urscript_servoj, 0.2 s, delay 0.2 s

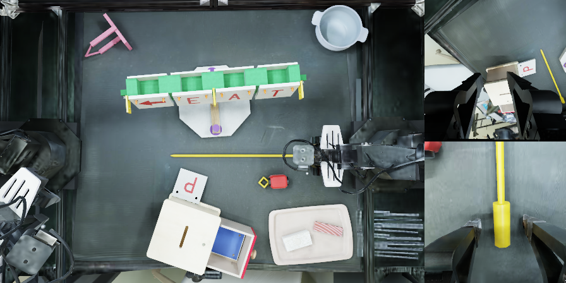R joints 1 -20 70 -1 25 3, -3 -272 17, -1 25 -97, 100 0 -1, 43. L joints -33 -38 22 0 91 -1, -99 306 292, -14 -19 -97, 83 -55 -1, 31. Camera 4 -9 862, 4 1 -100, 0 -100 -1
servoj([0.0165, -0.3523, 1.2170, -0.0204, 0.4293, 0.0594]) # right
rq_move(75) # right
servoj([-0.5812, -0.6656, 0.3923, 0.0005, 1.5902, -0.0185]) # left
rq_move(126) # left

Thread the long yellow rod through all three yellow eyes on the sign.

servoj([0.0181, -0.3499, 1.2340, -0.0318, 0.4255, 0.0628]) # right
rq_move(72) # right
rq_move(123) # left
